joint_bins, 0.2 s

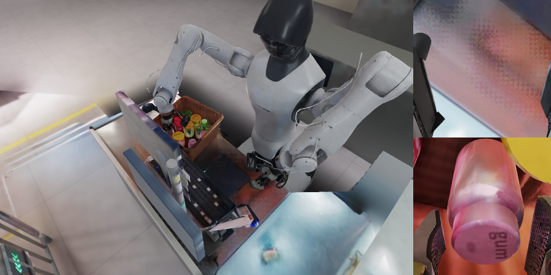R joints -128 58 82 -97 -65 -28 -18, 374 -415 81, 0 1 -100, 88 48 1, 54. L joints 100 69 -89 -128 -26 -20 6, 370 172 252, 33 -47 -82, -82 -58 0, 61. Camera 838 386 1092, -44 -46 -77, -72 69 -1

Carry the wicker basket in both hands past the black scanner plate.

146 131 123 122 125 120 119 117 130 139 110 124 89 134 115 128
